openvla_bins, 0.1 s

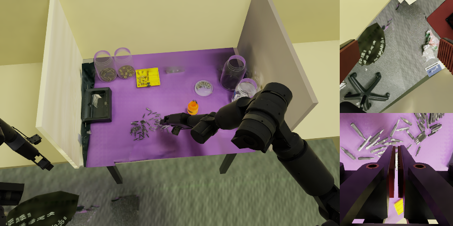R -29 42 1233, -50 5 86, -83 -30 -47, 3. L -467 175 1013, 4 47 88, 79 53 -32, 86. Camera 1155, 0 -49 -87

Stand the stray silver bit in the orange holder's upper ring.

144 119 129 131 136 110 0 128 128 128 128 128 128 255
